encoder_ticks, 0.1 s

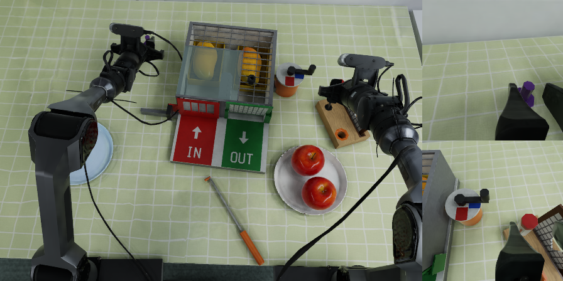R joints -1 93 -58 -1 15 7, 435 -301 143, 68 -4 -74, -8 -100 -2, 46. L joints -10 133 -90 4 -14 -5, 628 214 57, 89 -12 -44, -14 -99 -1, 35. Camera -6 0 850, 38 2 -92, 4 -100 0
2040,3101,1392,2042,2216,2130,46,1937,3562,1024,2092,1883,1996,35

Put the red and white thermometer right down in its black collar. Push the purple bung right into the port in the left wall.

2038,3116,1387,2043,2201,2127,46,1936,3581,1000,2098,1904,1989,36
